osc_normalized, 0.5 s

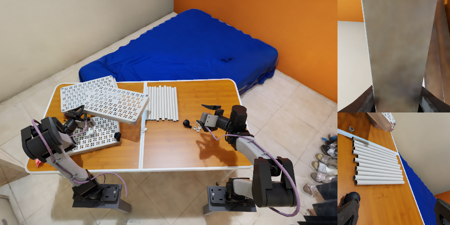R 333 -174 197, 59 75 -28, 65 -25 71, 75. L 390 437 133, 95 -27 -14, -15 -3 -99, 35. Camera -137 -37 947, 53 2 -85, 2 -100 -1

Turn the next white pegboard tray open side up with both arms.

[0.021, 0.045, 0.014, -0.043, -0.266, 0.128, -0.67, -0.050, -0.349, 0.017, -0.007, 0.012, -0.284, 1.00]
